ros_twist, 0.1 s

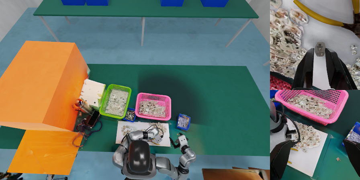R 177 -274 214, 74 32 -59, 40 -92 0, 82. L 207 -123 20, 0 0 -100, -62 78 0, 17. Camera 74 36 1164, 46 2 -89, 5 -100 0

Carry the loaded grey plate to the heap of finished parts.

right_twist: {linear: {x: 0.000, y: 0.000, z: 0.000}, angular: {x: 0.00, y: 0.00, z: 0.00}}
right_gripper: {position: 0.082}
left_twist: {linear: {x: 0.009, y: -0.008, z: -0.015}, angular: {x: 0.01, y: 0.00, z: 0.04}}
left_gripper: {position: 0.013}
